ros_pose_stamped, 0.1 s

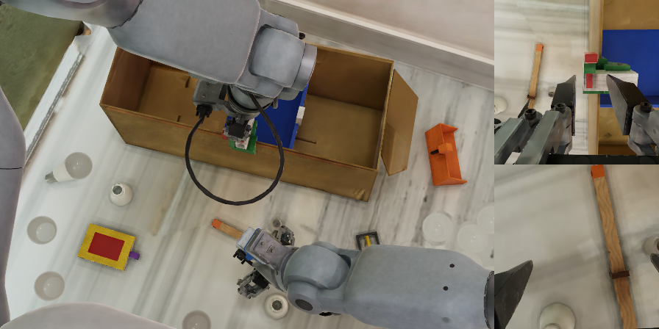R 273 22 79, 13 35 -93, 95 -31 2, 101. L 442 111 282, -1 15 -99, 100 5 0, 27. Camera 110 -14 1211, 29 9 -95, 30 -95 0
right_pose: {position: {x: 0.2729, y: 0.0216, z: 0.0793}, orientation: {x: -0.793, y: -0.580, z: -0.159, w: 0.102}}
right_gripper: {position: 0.1014}
left_pose: {position: {x: 0.4418, y: 0.1115, z: 0.2824}, orientation: {x: -0.686, y: -0.724, z: -0.051, w: 0.056}}
left_gripper: {position: 0.0271}

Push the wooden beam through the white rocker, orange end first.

right_pose: {position: {x: 0.2862, y: -0.0393, z: 0.0698}, orientation: {x: -0.770, y: -0.623, z: -0.114, w: 0.081}}
left_pose: {position: {x: 0.4418, y: 0.1115, z: 0.2824}, orientation: {x: -0.685, y: -0.725, z: -0.050, w: 0.057}}
left_gripper: {position: 0.0278}
